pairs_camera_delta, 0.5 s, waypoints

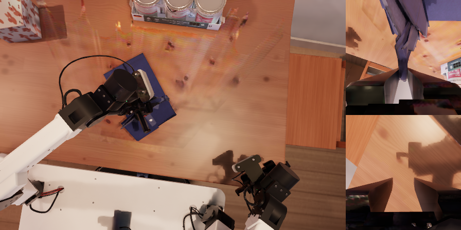R 270 169 869, 20 -20 96, -81 52 28, 32. L -51 -37 777, 60 -7 79, -38 -90 21, 12. Camera 976, 1 -6 -100

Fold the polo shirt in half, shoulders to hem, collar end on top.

R: rotation rx=-0.1 ry=+0.0 rz=+0.0 grip=+1 | L: position x=-21 y=-54 z=+43 rotation rx=-7.2 ry=+7.9 rz=-0.1 grip=-12
